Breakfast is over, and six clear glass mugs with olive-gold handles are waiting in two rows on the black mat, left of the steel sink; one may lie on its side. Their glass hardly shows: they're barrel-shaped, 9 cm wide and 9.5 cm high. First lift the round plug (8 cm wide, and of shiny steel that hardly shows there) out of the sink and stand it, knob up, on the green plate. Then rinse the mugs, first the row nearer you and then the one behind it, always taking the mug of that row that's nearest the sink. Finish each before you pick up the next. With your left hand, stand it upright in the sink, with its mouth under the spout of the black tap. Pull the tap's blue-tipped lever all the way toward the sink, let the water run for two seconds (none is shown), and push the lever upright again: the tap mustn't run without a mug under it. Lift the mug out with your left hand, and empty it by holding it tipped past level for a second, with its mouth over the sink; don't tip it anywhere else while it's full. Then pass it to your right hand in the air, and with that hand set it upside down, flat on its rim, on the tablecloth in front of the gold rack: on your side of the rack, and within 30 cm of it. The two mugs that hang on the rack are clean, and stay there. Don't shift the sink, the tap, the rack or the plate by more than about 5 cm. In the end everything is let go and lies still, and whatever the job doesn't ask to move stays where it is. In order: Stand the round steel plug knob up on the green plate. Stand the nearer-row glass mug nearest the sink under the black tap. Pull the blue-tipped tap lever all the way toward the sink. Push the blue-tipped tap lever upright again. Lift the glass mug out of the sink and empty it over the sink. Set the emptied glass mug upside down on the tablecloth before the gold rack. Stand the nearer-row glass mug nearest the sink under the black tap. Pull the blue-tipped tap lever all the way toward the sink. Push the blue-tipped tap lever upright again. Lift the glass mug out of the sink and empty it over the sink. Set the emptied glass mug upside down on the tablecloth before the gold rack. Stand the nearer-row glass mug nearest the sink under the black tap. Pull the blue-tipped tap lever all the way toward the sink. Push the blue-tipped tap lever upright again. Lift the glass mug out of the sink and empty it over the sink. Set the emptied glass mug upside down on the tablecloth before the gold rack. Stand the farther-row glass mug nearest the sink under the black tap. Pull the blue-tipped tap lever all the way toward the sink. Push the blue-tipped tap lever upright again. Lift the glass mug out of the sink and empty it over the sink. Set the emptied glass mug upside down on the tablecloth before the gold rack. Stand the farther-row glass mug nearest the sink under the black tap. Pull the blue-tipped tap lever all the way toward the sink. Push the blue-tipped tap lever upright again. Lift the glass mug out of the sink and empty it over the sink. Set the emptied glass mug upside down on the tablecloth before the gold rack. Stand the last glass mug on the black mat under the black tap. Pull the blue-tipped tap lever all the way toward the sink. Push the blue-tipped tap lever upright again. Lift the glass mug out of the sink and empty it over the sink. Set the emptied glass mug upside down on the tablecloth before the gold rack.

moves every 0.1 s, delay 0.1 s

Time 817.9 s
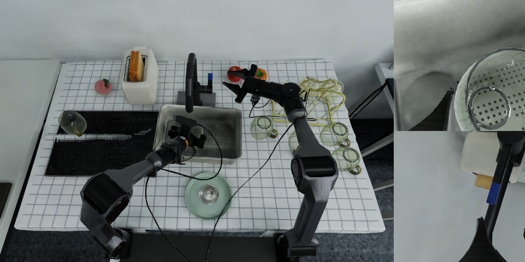C565 R519675383420525555454534418039 L489717344523574563594501465094

R491505505 L498492494
R481513511 L497482487
R473518515 L496474481
R470518517 L496478480
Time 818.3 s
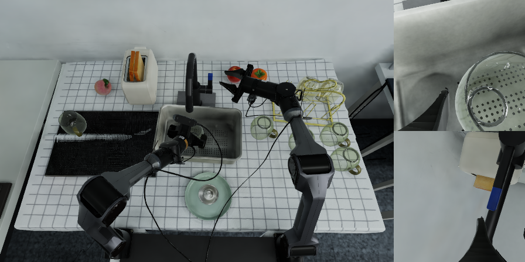C565 R515677385420525554455534418039 L489713343523573564594501465099

R470515517 L496485482
R473511511500500500500 L496495487
R476510505501500499500 L498500491
R482510494505498494500 L498503494
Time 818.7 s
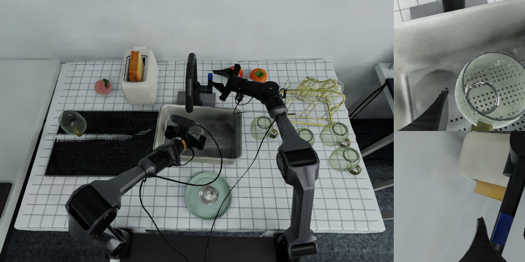C565 R505683390420525554455534418039 L488707339523573564594501465099

R487510486510497490500 L499504495
R493512480514495486500 L499503495
R493511474517492485500 L499503495
R491513470518489484500 L499502496
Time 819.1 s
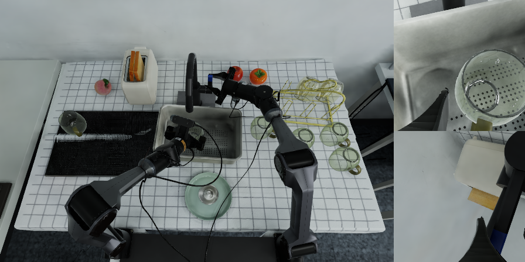C565 R502686388422527556460548422039 L487707338522574564594502465099

R490517469518488483500 L499501498
R490519470517488484500
R491518474514489486500
R493515478512490488500
